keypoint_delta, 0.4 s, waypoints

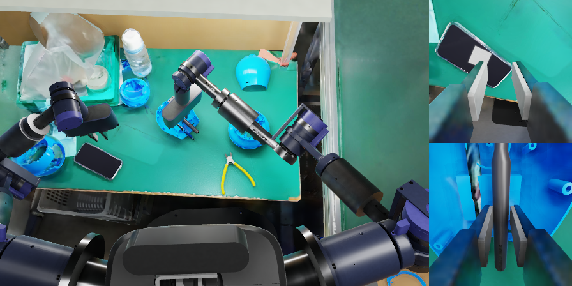R -129 1220 533, -8 99 7, 66 0 75, 16. L -383 1123 427, 1 100 -1, 98 0 21, 24. Camera 1267, -1 94 34, 100 1 0

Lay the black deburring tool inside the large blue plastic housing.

R500506500490500489510500511 L500500500496499499505499501
